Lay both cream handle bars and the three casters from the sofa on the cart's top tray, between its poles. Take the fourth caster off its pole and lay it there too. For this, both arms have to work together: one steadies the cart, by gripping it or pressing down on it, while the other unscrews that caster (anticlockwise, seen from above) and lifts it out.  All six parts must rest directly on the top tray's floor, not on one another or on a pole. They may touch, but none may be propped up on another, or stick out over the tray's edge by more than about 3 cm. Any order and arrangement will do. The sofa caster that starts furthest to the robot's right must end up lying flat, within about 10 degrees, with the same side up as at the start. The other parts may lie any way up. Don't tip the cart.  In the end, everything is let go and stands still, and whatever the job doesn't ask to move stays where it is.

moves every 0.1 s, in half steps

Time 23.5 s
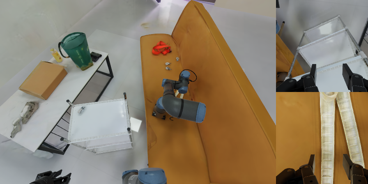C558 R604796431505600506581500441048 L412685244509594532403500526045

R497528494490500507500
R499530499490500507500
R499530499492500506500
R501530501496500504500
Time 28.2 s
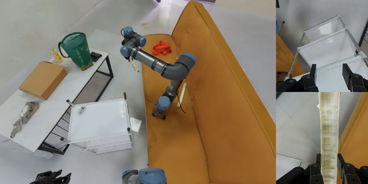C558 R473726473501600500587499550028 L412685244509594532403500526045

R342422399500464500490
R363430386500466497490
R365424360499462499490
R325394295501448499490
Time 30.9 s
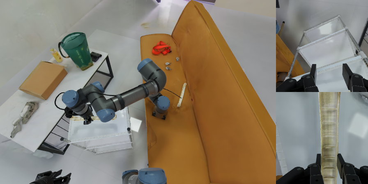C558 R422715319501600503491497600028 L412685244509594532403500526045

R551564374500476500490
R526528445500490500490
R507504487
hold
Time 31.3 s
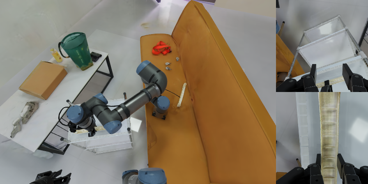C558 R426721308501600504483497599028 L412685244509594532403500526045

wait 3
R500508500
R500520500
R500528500
R501526501
R501518501
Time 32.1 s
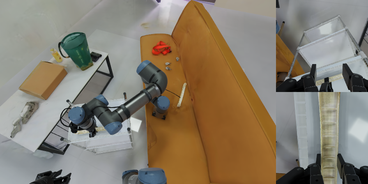C558 R427725308501600504483497599028 L412685244509594532403500526045

R500514500
R500512500
R500510500500500500521
R501506501500500500521
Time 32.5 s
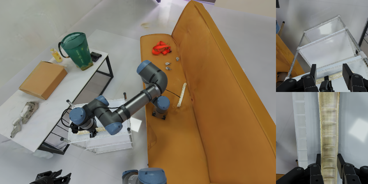C558 R427727308501600503483497599032 L412685244509594532403500526045

R500502500500500500521
R500502500500500500512
R500490500
R500480500
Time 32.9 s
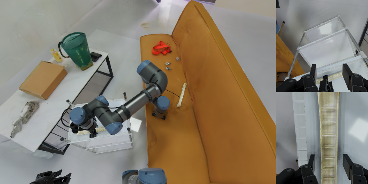C558 R427726308501600503483497599048 L412685244509594532403500526045

R500470500
R500472500
R499472499
R499474499
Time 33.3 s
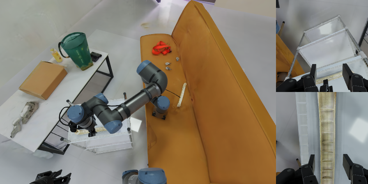C558 R427721308501600503483497599048 L412685244509594532403500526045

R499484499
hold
R500504500
R500504500
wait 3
R493502513
R479498547500508500500
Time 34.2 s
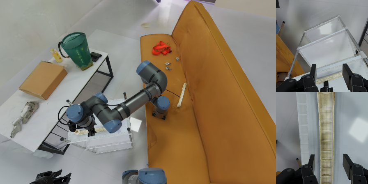C558 R426719309501600503484497599048 L412685244509594532403500526045

R463494601499516501500
R451490656497524500500
R449486704496530501500
R456484740496536501500
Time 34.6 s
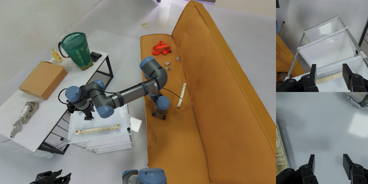C558 R417718338501600502499498600048 L412685244509594532403500526045

R475482766496540504500
R498480783496542504500
R523482788497542506500
R550484781497542506500
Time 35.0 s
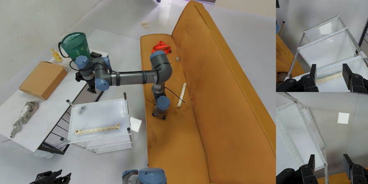C558 R418715389499600500525501597048 L412685244509594532403500526045

R572484764497542506500
R588484737499540504500
R593486703499534504500
R588490662500528503500
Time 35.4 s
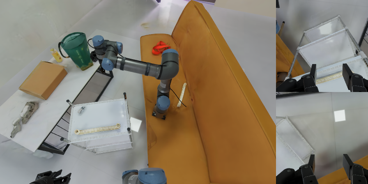C558 R433713430496600499547503588048 L412685244509594532403500526045

R575492618500522503500
R549494570500514503500
R524496532
R506498508
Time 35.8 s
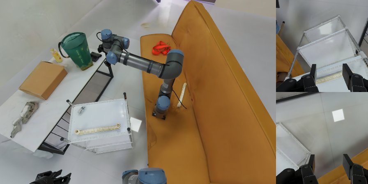C558 R440712443495600499554503584048 L412685244509594532403500526045

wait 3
R506500506
R517506522500504500500
R536516549500510500500
R559528577499516501500
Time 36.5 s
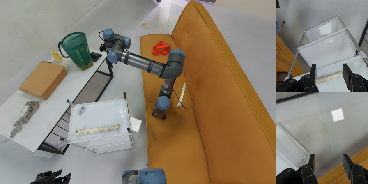C558 R444714448495600500557503582048 L412685244509594532403500526045

R582538599500522503500
R607548616500526503500
R633556624501530504500
R660564628501532504500
